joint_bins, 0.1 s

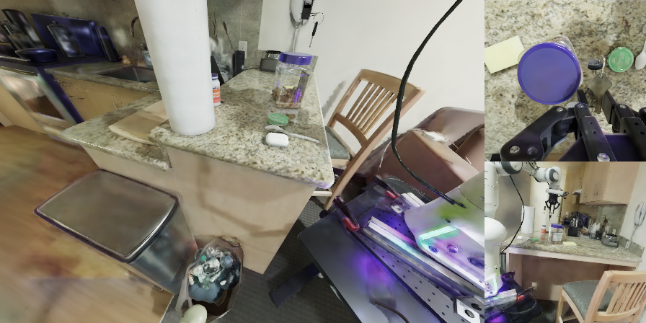R joints 4 0 9 -94 0 94 -30, 544 132 275, -2 -1 -100, -67 74 0, 23. Camera 97 571 239, 64 -38 -67, -47 -88 6

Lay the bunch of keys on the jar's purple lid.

128 128 128 128 129 128 128 0
